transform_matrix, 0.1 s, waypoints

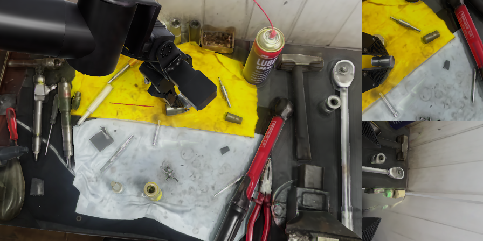R 487 -333 199, 79 21 -58, 27 -96 2, 103. L 455 79 67, 2 -23 -97, -87 48 -13, 20. Camera 173 -10 848, 28 9 -95, 31 -95 0
right matrix: 0.554 0.272 0.787 0.487 0.173 -0.962 0.210 -0.333 0.815 0.019 -0.580 0.199; gripper: 0.103
left matrix: -0.497 -0.868 0.016 0.455 -0.846 0.480 -0.235 0.079 0.196 -0.130 -0.972 0.067; gripper: 0.020

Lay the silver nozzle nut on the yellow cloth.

left matrix: -0.280 -0.959 0.039 0.465 -0.952 0.272 -0.144 0.133 0.127 -0.077 -0.989 0.060; gripper: 0.008
